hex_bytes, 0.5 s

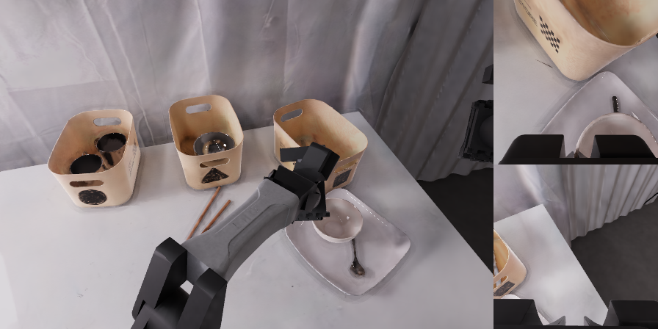R 428 445 455, 20 67 71, 96 1 -27, 21. L 150 623 441, 29 77 57, 96 -25 -15, 3. Camera 703, 0 72 70, 100 0 0

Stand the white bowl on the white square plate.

800800800800800800B6B80A8017F97FE80D803903
